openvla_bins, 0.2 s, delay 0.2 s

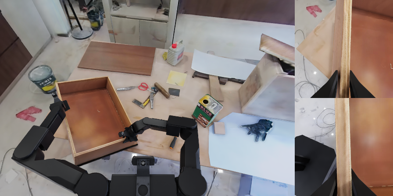R -159 293 1162, -63 64 45, -41 -76 50, 17. L -583 70 1173, -29 10 95, 87 -38 31, 19. Camera 1278, 1 -57 -82

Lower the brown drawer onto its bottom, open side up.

129 127 127 128 128 128 0 131 126 125 128 127 128 0
